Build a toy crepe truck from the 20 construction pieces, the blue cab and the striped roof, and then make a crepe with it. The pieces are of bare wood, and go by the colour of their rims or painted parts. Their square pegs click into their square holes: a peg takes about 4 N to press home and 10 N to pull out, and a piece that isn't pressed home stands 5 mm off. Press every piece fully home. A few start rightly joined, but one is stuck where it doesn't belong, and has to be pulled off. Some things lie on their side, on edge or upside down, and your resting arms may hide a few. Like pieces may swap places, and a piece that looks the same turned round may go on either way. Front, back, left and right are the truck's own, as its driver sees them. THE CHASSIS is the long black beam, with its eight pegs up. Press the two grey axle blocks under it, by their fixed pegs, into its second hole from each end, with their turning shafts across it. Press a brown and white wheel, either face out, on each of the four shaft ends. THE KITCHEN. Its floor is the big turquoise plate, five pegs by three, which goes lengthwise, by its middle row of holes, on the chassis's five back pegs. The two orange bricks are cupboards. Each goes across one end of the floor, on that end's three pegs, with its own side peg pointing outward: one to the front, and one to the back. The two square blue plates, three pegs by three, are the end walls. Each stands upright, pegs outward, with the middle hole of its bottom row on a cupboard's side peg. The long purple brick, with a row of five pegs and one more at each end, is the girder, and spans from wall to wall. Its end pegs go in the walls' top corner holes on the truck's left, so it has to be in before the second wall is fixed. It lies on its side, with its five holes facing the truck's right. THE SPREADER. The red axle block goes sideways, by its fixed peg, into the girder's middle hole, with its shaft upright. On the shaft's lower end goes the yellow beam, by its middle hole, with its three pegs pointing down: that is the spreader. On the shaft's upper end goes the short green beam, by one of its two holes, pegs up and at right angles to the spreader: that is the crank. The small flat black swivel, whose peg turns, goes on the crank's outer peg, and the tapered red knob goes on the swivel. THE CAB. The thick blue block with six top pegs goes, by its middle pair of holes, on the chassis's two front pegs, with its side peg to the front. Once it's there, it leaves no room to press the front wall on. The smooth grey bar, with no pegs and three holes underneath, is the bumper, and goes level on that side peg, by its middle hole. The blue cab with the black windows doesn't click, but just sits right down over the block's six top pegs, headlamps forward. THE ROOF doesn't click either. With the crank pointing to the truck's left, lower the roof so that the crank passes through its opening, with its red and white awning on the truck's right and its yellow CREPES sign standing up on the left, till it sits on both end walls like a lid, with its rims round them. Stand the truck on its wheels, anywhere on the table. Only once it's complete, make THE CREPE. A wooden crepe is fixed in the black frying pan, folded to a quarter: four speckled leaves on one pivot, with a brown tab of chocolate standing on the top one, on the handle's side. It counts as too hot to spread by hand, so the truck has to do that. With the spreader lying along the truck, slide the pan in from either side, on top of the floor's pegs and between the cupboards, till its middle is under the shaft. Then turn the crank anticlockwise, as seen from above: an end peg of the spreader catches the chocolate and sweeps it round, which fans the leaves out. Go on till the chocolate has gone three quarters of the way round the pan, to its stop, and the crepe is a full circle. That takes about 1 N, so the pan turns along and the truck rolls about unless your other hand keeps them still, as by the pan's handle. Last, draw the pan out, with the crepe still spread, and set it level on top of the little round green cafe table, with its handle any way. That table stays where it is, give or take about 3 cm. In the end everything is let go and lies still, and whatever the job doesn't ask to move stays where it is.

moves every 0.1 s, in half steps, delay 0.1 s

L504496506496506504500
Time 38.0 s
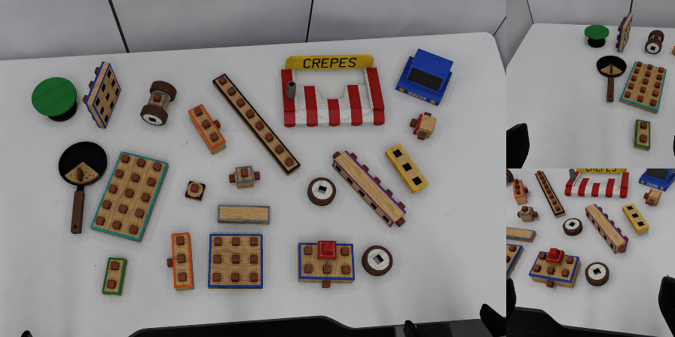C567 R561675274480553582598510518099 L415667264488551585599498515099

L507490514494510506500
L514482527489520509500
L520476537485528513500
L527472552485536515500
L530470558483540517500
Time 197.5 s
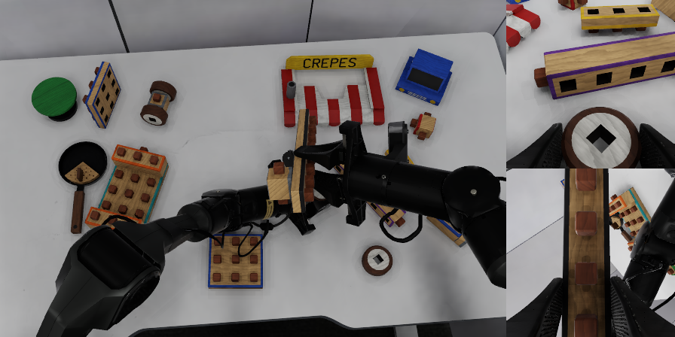C567 R514668322421547539514576437031 L531727337579550535541499409051

hold
L498484500
L498466500
L486446493500498502490
L475426486500496502490
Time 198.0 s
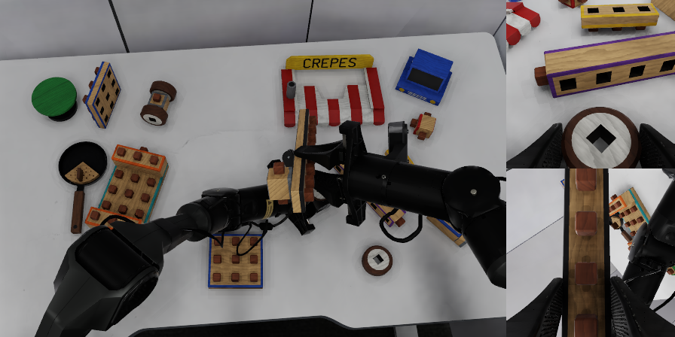C567 R514668322421547539514576437031 L530725336578552535542498409051

L457428477498492502490
L442436472496488504490
L447456477496488504490
L440456492498480502490
L434452506498474502490
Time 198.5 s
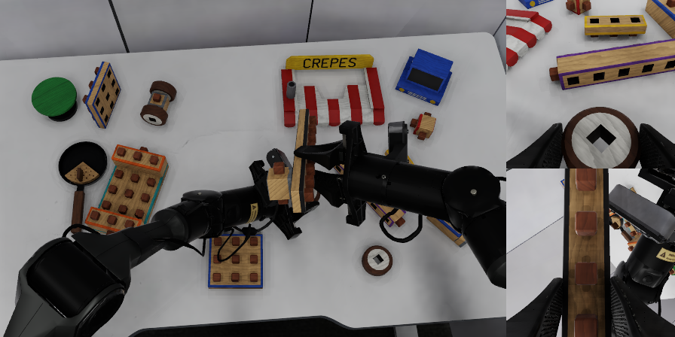C567 R514668322421547539514576437031 L519713331572557540550498413051

L447458511500476500490
R503488488504500502490 L448454527502474500490
R503476478508500502490 L446450537502470500490
R503476476508498502490 L450454537502472498490
R507472458512498503490 L440448538498466498490
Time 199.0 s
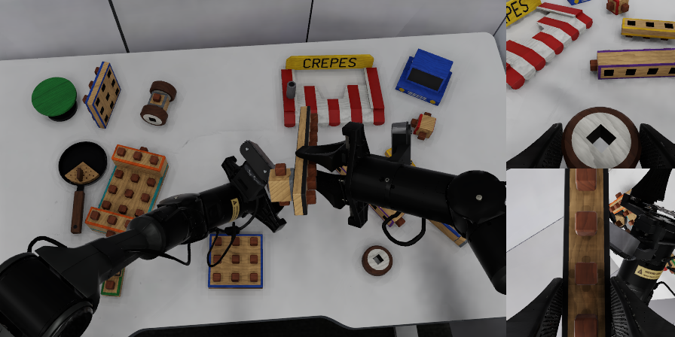C567 R514663320420544541513579440031 L509706335563558551564499423051

R508466438516496505490 L428444538496460498490
R496494428506492502490 L420444529490458497490
R484528429496488500490 L417446519488458499490
R481540449490488499490 L439460510488470497490
R479556453484488497490 L444464499484474495490
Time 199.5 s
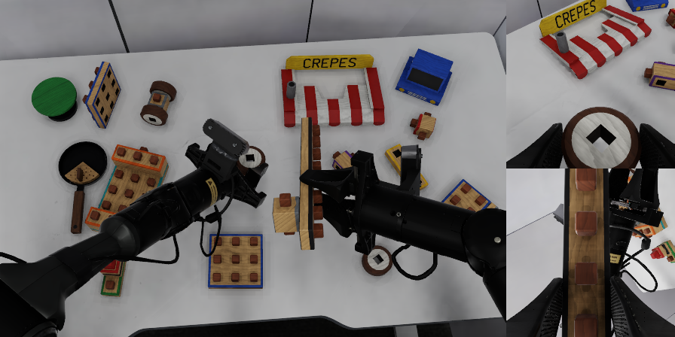C567 R514663308418542539515581444031 L495696341547562563581497442051

R477562452480486495490 L445464489481474491490
R481556459482488495490 L451468487482478493490
R480564463478488495490 L454464471477480491490
R480576461476488493490 L455462457471480486490
R475588476471488490490 L464456440467486482490
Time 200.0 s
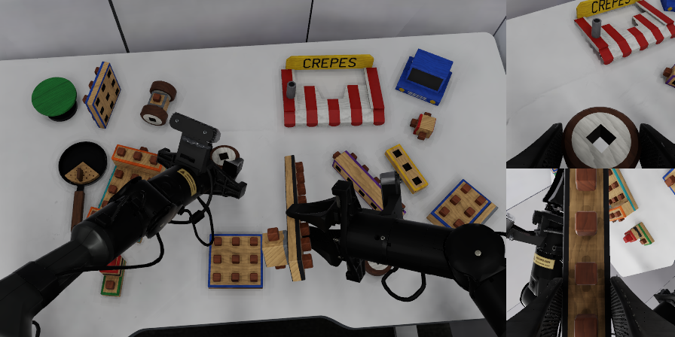C567 R509675299417550526524573436031 L484689335539571559590483460051

R474590496467490488490 L474454430465490476490
R482564505477494491490 L487466449475494482490
R483556515478496493490 L499464446477500481490
R482554525480498493490 L504458440477504477490
R483550523482498493490 L505460446481504479490
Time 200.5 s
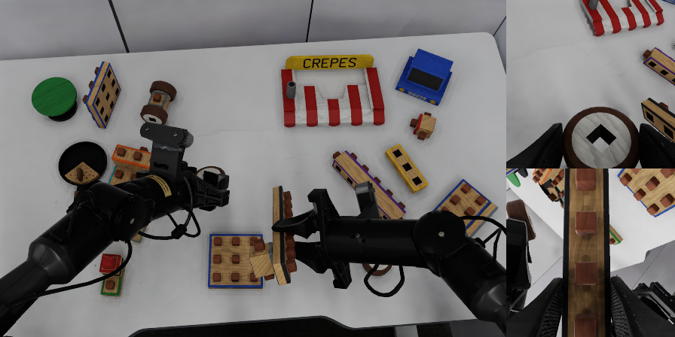C567 R506688302420559515530560426031 L481682323547576545588464468051

R489532511488498495490 L513454445483508477490
R494516502494498498490 L518448441484510475490
R496508498 L515450445486510475490
R496508498 L520446443488512473490
R498508498 L522446443488514473490
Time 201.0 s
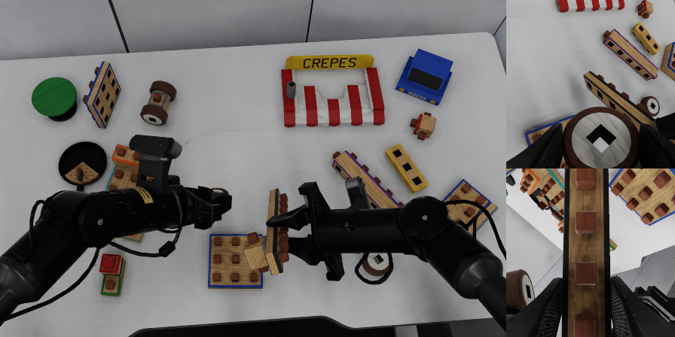C567 R505690303421560513531558425031 L484674313560573534580449469051

R498508498 L521448449490514473490
R498506496 L532458462486514475490
R498504496 L538470476485514477490
L537474486487512479490
L532488496491510485490
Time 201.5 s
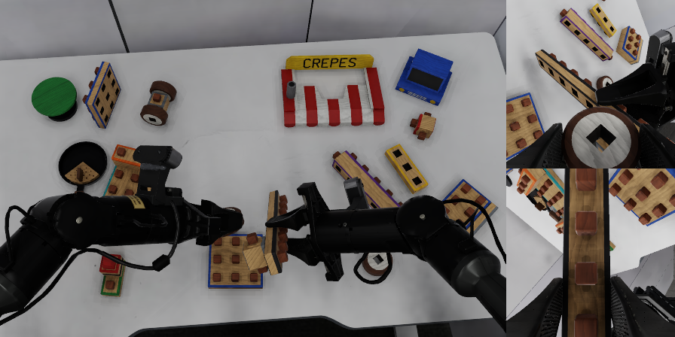C567 R505691303421560512532557424031 L489668305573566520568434469051

L526500502493506490490
L522504505494504494490
L518504507496502494490
L518502505498502494490
L520502503498502494490
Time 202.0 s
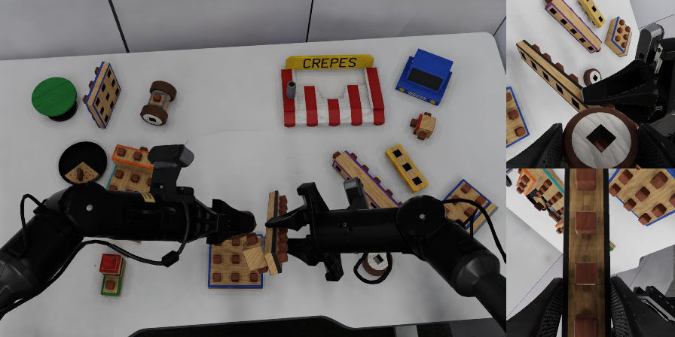C567 R505691303421560512532557424031 L493670305575564514565430471051

L520504503498502494490
L516500505
L512498507
L508494506
L508494506
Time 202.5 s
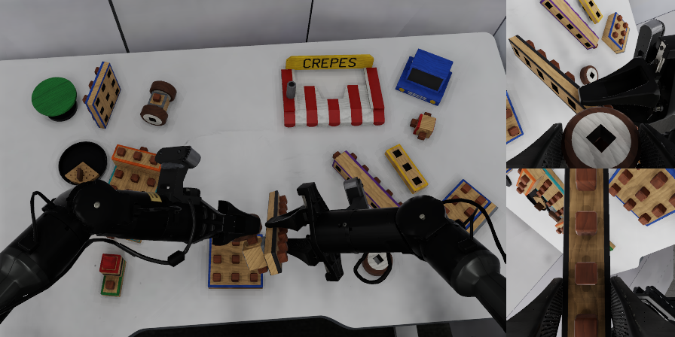C567 R505691303421560512532557424031 L494671305576564512564429472051

L508494506
L508494506
L506494506
L504496504
L502496502
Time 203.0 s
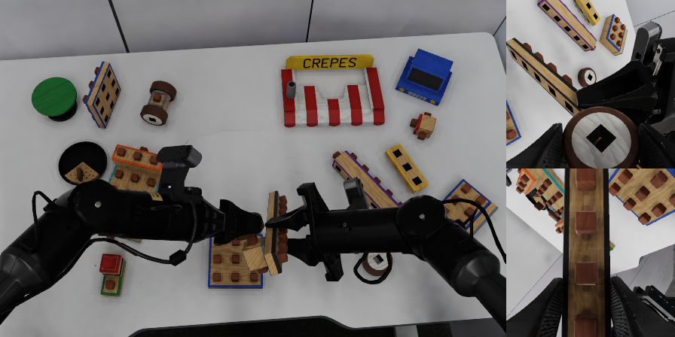C567 R505691303421560512532557424031 L495671305577563513563428472051

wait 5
L502504500
L504508498
L504506496
L502506494
L500508494
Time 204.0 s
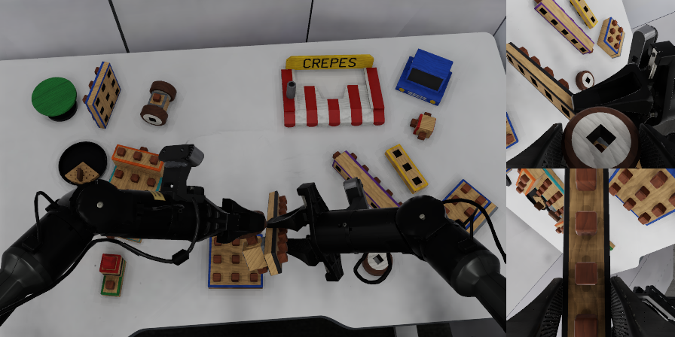C567 R505691303421560512532557424031 L496670305577562514563428471051

L498508494
L498508496
L498508496
L498506496
L498506496
hold
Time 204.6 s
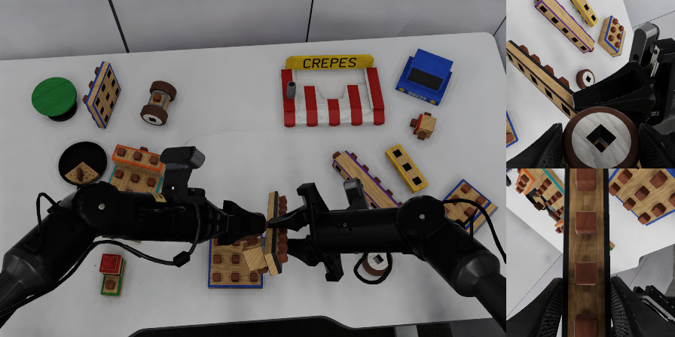C567 R505691303421560512532557424031 L496671305577562513563428471051

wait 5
L500498498
hold
hold
L500500498
hold
hold
L500500498
